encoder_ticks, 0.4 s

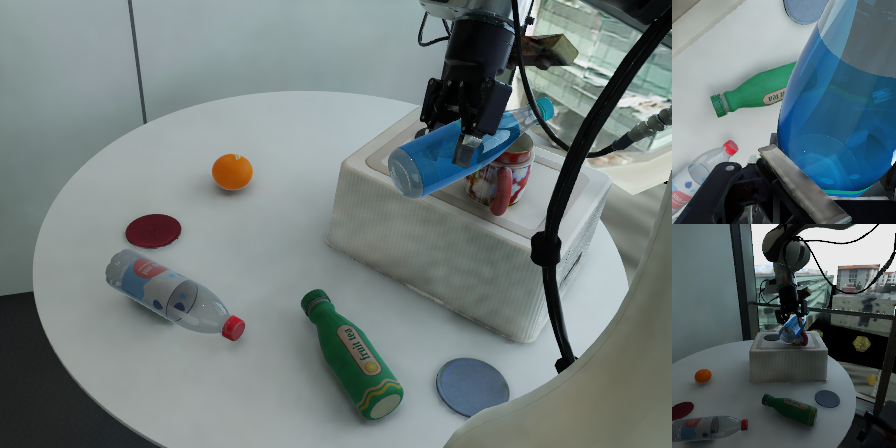R joints -20 23 13 -92 7 84 -110, 521 -34 284, -47 27 -84, -88 -25 41, 65. Camera -123 217 702, 77 -14 -62, -12 -99 8
1816,2315,2196,1006,2130,3001,798,65

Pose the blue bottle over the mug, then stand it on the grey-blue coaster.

1865,2159,2176,756,1995,3162,998,25
